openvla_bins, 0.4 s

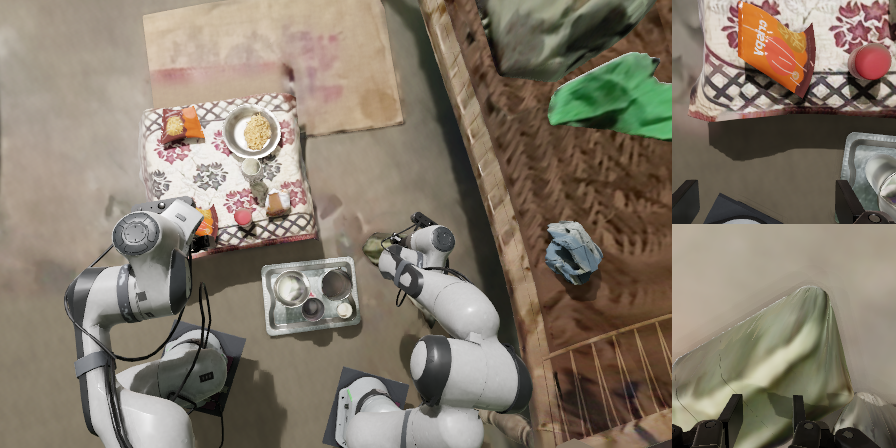R 227 87 1357, -15 14 98, 83 56 5, 38. L -364 64 941, -15 14 98, 97 -19 18, 88. Camera 1386, 15 -13 -98

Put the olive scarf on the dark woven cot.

126 129 136 128 128 128 109 128 128 128 128 128 128 255
